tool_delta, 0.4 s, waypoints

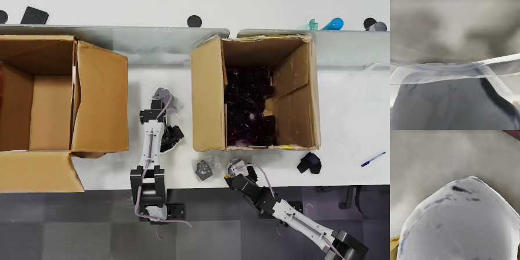R 236 970 -114, -21 90 39, 86 -1 51, 75. L -67 953 12, 21 91 -36, 86 0 51, 89. Camera 984, 5 100 8, 100 -5 0

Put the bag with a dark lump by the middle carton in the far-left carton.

R505500497501502501519 L495499490500500500460
